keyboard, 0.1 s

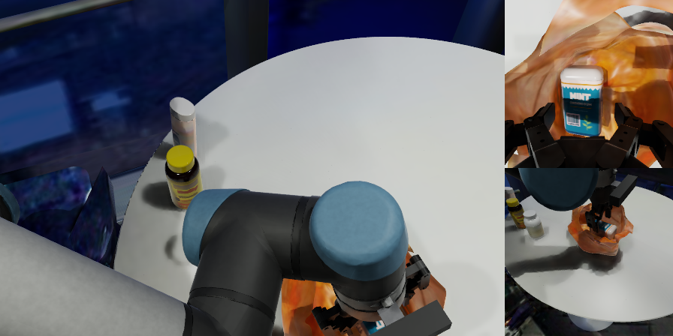R 153 665 237, 23 97 10, -89 25 -39, 71. Camera 730, 0 83 56, 100 0 0

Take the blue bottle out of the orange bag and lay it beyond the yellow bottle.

> d1 f4
